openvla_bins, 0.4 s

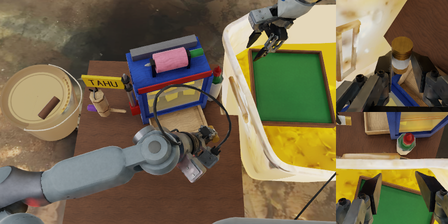R 236 -167 823, -29 47 84, -28 -88 39, 46. L 135 71 890, 53 -7 84, -57 71 42, 23. Camera 969, 0 -40 -92

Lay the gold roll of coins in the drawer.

128 128 128 128 128 128 119 90 108 153 171 107 184 0
